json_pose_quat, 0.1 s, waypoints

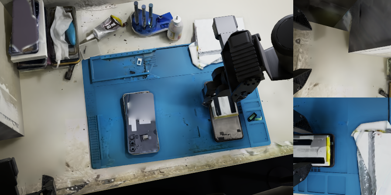R 359 -203 18, -3 0 -100, -4 -100 0, 61. L 237 285 56, 48 17 -86, 12 -98 -13, 80. Camera 151 29 852, 28 -5 -96, -19 -98 0
{"right": {"position": [0.359, -0.203, 0.018], "rotation": [0.000, -1.000, 0.018, 0.016], "gripper": 0.061}, "left": {"position": [0.237, 0.285, 0.056], "rotation": [0.077, -0.963, -0.042, -0.254], "gripper": 0.080}}

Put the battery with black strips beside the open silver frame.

{"right": {"position": [0.360, -0.189, 0.042], "rotation": [0.003, -1.000, 0.019, 0.009], "gripper": 0.055}, "left": {"position": [0.236, 0.286, 0.056], "rotation": [0.078, -0.963, -0.043, -0.255], "gripper": 0.079}}
